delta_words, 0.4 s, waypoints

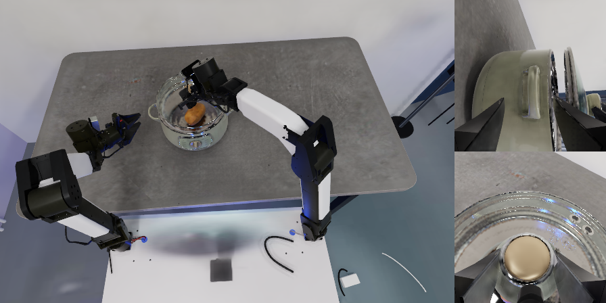R -126 659 564, -55 63 56, 72 1 70, 46. L -313 743 509, 62 23 75, 27 -96 8, 45. Camera 867, -1 89 46, 100 1 0

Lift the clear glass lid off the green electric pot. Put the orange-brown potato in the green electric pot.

R down 27 away 1 tipright 1 close 46 L left 1 up 1 away 3 tipaway 3 ccw 2 tipright 4 close 1
